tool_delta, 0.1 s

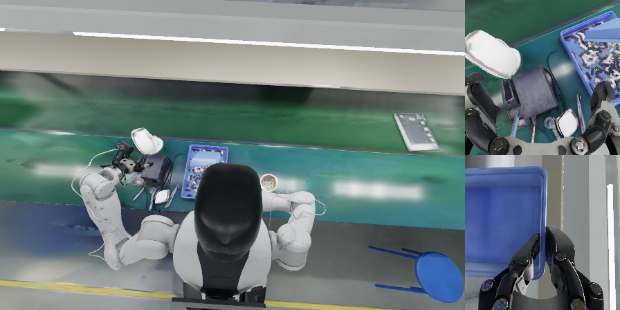R -116 1005 339, -70 -35 62, -5 -85 -53, 6. L -437 945 369, 38 58 72, 88 0 -47, 120. Camera 1234, 1 93 37, 100 -1 0

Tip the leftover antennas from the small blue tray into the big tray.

R507500498498501499494
